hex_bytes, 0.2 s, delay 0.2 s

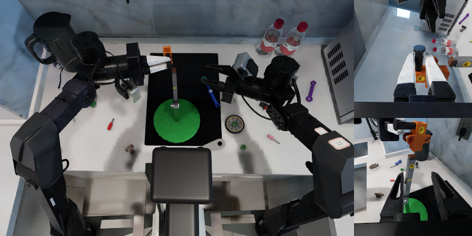R 79 568 318, -92 11 38, 38 3 92, 35. L -36 524 330, 99 2 14, 1 98 -20, 10. Camera 929, -1 95 32, 100 1 0

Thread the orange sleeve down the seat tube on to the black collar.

800800800800800800A7B80580C8037FF80E7FAFFF
